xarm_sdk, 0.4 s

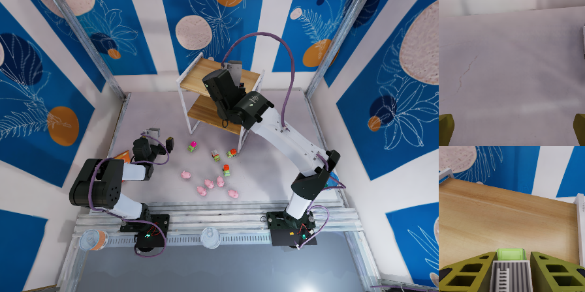R 388 -58 407, 93 -11 -35, -12 -99 1, 25. L 384 283 87, 92 -10 -38, -12 -99 -2, 93. Camera -110 -12 850, 50 0 -87, -2 -100 -1
right.set_servo_cartesian([388.3, -57.9, 406.7, 178.8, -69.4, -5.6])
right.set_gripper_position(224)
left.set_servo_cartesian([383.9, 283.1, 87.3, -176.2, -67.9, -10.3])
left.set_gripper_position(850)

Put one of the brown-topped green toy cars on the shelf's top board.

right.set_servo_cartesian([458.6, -53.9, 408.5, 180.9, -69.9, -5.3])
right.set_gripper_position(61)
left.set_servo_cartesian([384.0, 283.1, 87.4, -176.2, -67.9, -10.3])
